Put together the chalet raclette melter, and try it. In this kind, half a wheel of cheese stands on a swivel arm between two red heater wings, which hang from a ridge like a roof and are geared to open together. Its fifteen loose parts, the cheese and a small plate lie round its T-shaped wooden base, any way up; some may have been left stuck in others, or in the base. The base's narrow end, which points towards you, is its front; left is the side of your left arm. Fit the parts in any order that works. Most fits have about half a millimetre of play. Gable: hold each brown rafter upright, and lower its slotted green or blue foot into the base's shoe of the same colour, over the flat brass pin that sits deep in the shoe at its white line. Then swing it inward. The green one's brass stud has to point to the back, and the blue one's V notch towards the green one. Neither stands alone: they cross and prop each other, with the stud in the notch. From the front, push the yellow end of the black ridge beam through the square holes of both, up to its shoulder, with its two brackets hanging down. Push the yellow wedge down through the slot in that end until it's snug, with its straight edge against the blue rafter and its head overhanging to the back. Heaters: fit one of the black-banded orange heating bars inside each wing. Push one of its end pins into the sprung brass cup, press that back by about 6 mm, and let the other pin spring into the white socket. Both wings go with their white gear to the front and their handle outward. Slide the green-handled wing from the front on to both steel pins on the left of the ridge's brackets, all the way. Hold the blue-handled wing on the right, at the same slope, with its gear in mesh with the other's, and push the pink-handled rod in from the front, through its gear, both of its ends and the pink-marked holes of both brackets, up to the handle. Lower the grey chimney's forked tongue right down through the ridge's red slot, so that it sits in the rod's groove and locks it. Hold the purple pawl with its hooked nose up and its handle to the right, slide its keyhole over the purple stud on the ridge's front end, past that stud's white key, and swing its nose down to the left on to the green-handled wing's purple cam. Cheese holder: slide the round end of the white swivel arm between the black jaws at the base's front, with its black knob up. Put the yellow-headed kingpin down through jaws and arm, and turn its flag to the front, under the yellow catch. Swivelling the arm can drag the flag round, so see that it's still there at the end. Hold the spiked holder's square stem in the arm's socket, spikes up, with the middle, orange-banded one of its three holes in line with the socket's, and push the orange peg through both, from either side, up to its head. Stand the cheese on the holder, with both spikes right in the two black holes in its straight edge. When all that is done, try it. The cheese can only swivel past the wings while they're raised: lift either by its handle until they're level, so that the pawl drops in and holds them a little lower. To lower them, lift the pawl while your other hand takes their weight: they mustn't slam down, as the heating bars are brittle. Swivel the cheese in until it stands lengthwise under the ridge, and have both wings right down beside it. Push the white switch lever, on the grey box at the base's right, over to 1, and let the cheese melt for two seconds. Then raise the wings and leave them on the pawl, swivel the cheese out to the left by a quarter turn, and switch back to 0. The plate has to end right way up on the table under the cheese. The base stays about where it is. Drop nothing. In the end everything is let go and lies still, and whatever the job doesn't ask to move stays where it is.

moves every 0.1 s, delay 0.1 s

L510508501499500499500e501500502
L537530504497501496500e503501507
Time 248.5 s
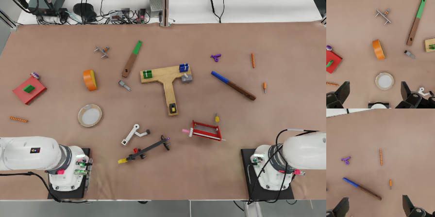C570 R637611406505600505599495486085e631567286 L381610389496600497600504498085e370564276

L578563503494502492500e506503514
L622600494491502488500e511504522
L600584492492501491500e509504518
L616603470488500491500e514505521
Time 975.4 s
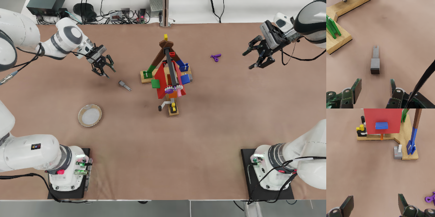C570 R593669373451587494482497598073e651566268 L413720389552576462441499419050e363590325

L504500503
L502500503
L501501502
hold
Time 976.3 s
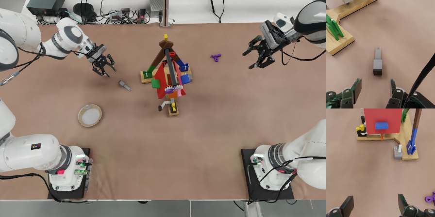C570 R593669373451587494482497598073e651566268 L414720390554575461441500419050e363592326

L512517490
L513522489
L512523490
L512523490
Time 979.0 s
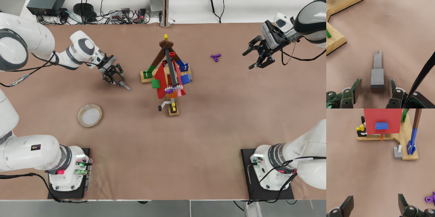C570 R593669373451587494482497598073e651566268 L425734383554574460441500420050e365597330

L496498500
L496498500
L496498500
L496498500
L496498499
L497497499
L498497499
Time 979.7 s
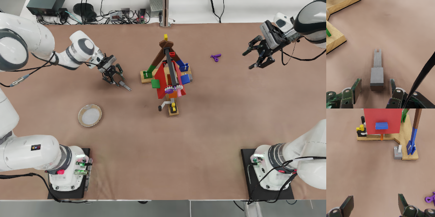C570 R593669373451587494482497598073e651566268 L424734383554574460441500419050e365597330

L499497499
L499497499500500500460
L499497499500500500460
L499497499500500500460
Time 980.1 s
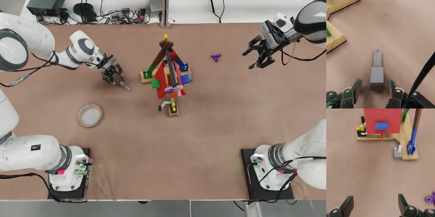C570 R593669373451587494482497598073e651566268 L424734383554574461441500419040e365597330

L499497499500500500468
L499497499500500500477
L499497499500500500477
L499497498500500500477
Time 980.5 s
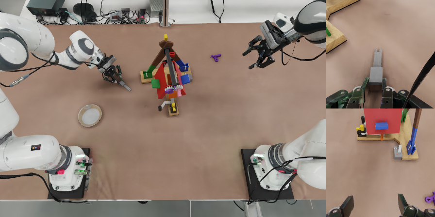C570 R593669373451587494482497598073e651566268 L424734383554574461441500419022e365597330

L500497498
L500498498
L500499498
L501499499
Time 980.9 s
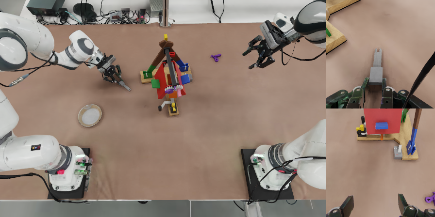C570 R593669373451587494482497598073e651566268 L424733383554575461441500419022e366596330

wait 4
L501486499
L500473499
L502455498501502502490
L503442497501504503490
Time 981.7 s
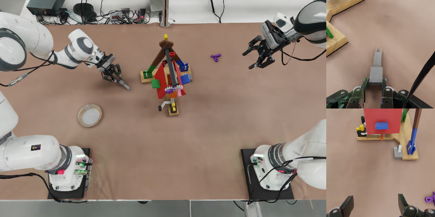C570 R593669373451587494482497598073e651566268 L424730384554575461441501420023e366594328

L509432495502508508490
L514429494503512513490
L516434495505516517490
L517441497507518519490
